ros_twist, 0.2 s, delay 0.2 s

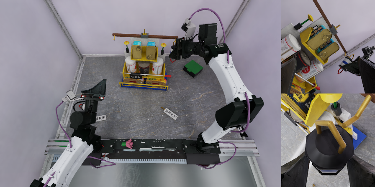R 436 -145 322, 63 61 -48, 58 -78 -25, 47. L 254 227 317, 92 -9 37, -38 -41 83, 83. Camera -108 16 857, 49 3 -87, 1 -100 -3

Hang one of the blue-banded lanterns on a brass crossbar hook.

right_twist: {linear: {x: 0.000, y: 0.000, z: 0.000}, angular: {x: 0.00, y: 0.00, z: 0.00}}
right_gripper: {position: 0.003}
left_twist: {linear: {x: 0.002, y: 0.001, z: 0.005}, angular: {x: 0.00, y: 0.00, z: 0.00}}
left_gripper: {position: 0.084}
